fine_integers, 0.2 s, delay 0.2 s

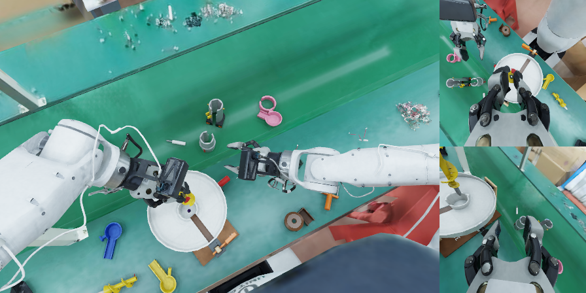R 396 -110 211, 61 72 -33, 79 -54 29, 49. L 337 42 308, -48 -56 -68, -74 67 -3, 6. Camera 216 4 910, 29 -14 -95, -44 -90 0
39628,-11024,21103,-19446,-12935,-15917,4924,33679,4231,30765,9392,-21610,4463,637

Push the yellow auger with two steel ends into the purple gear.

39629,-11022,21104,-19455,-12941,-15914,4994,32746,5095,28641,8926,-22006,3864,0
